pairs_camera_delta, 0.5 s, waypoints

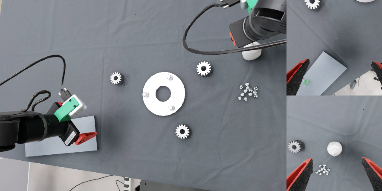R 250 -138 517, 29 -12 95, 88 -35 -32, 77. L -175 74 656, 46 1 89, 64 69 -34, 98. Camera 703, -36 -8 -93

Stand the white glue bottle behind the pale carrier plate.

R: position x=+36 y=+17 z=+85 rotation rx=+0.6 ry=+0.1 rz=+2.2 grip=-1
